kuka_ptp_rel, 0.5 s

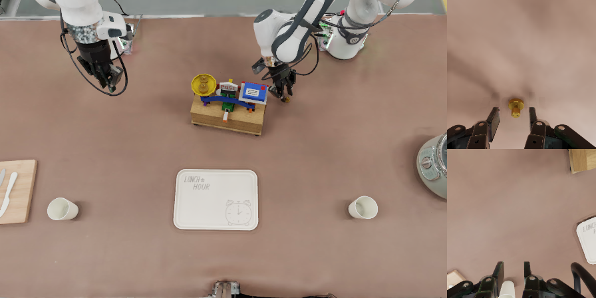R joints 32 -28 -1 -140 -15 120 -116, 406 -340 338, 24 -11 -96, 42 91 0, 25. L joints -41 11 -18 -150 54 138 28, 261 257 29, 35 36 -86, -71 70 0, 37. Camera 852 20 1050, -33 -2 -94, -1 100 -2

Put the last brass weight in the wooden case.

R: GRIP(25.0)
L: PTP_REL {A1 -0.08, A2 0.38, A3 0.19, A4 0.06, A5 0.67, A6 0.03, A7 -0.06}
